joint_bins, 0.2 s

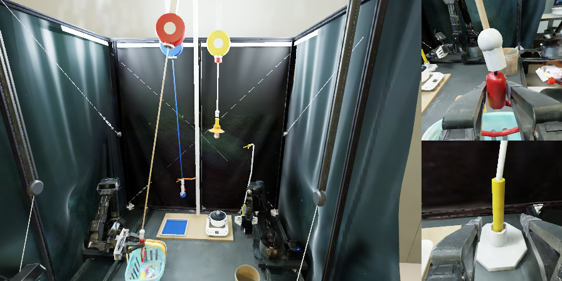R joints -21 15 73 71 -84 1, 269 -336 117, 100 -1 -9, -1 -100 -2, 48. L joints -81 -6 42 89 89 -124, -224 204 278, 17 -98 -1, -98 -17 -4, 20. Camera -999 -168 1026, 96 6 -28, 6 -100 1

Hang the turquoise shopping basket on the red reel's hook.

132 128 128 132 128 128 209 128 119 137 128 128 128 0
